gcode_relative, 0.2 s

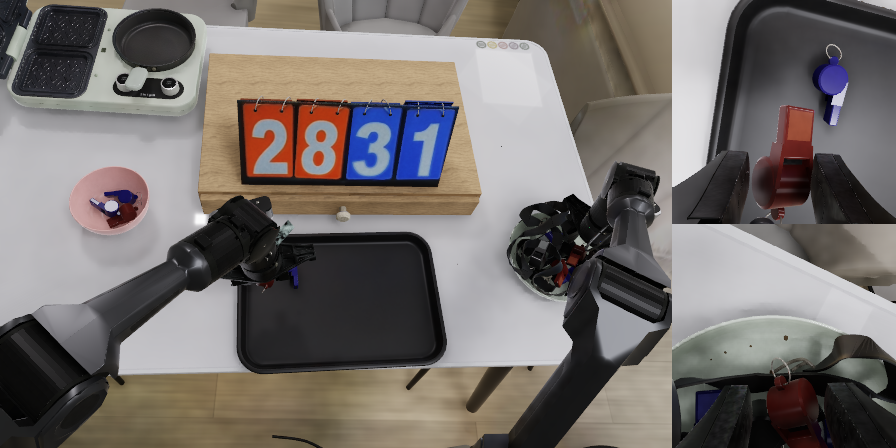R 380 -569 38, -1 -20 -98, -91 -40 9, 37. L 310 9 105, 15 -10 -98, 15 -98 12, 29. Camera -9 -8 869, 47 -11 -88, -6 -99 10

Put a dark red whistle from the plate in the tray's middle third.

T1 G91 G1 X0.2 Y-0.1 Z0.5 A0.0 B0.0 C0.0 S0.0
T2 G91 G1 X-28.0 Y-45.1 Z-3.4 A-1.6 B3.8 C-2.0 S0.0
